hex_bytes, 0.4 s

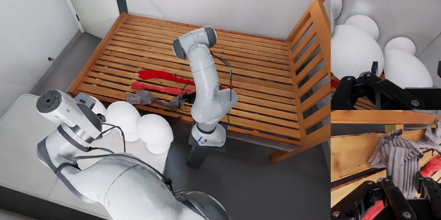R 140 1182 802, -71 68 19, -65 -73 18, 34. L -332 707 336, -8 97 24, -94 0 -33, 87. Camera 1290, 0 86 51, 100 0 0

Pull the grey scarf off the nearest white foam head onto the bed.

7EA52C8AA8797E27FFFFA800800800800800800017
